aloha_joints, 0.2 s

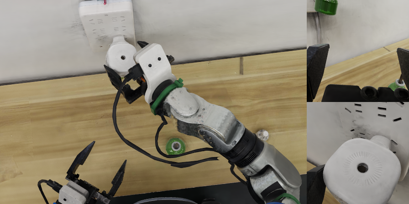R joints -54 -22 34 -3 59 35 -20, 377 49 246, 73 59 -34, 58 -80 -15, 74. L joints 6 52 -45 -3 -22 -48 12, 203 94 183, 83 -55 0, -55 -83 -1, 65. Camera 105 13 1043, 23 -1 -97, -6 -100 0
[0.098, 0.914, -0.790, -0.059, -0.383, -0.846, 0.215, 0.80, -0.949, -0.390, 0.591, -0.051, 1.021, 0.614, -0.353, 0.91]

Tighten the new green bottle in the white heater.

[0.098, 0.914, -0.790, -0.059, -0.383, -0.846, 0.215, 0.81, -0.879, -0.470, 0.550, -0.220, 1.110, 0.686, -0.414, 0.93]
